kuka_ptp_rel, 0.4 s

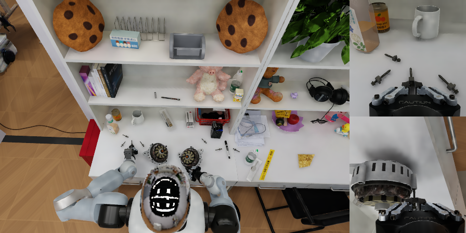R joints -93 70 26 131 143 24 57, 344 -90 78, 53 49 -69, -84 40 -37, 10. L joints 56 -37 20 -103 -69 2 -49, 522 306 8, 81 16 -57, 18 -98 -1, 10. Camera -143 -26 1368, 57 2 -82, 5 -100 1

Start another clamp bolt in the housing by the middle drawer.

R: PTP_REL {A1 -0.30, A2 -0.13, A3 0.35, A4 -0.95, A5 0.33, A6 -1.52, A7 -0.79}
R: GRIP(0.0)
L: GRIP(0.0)
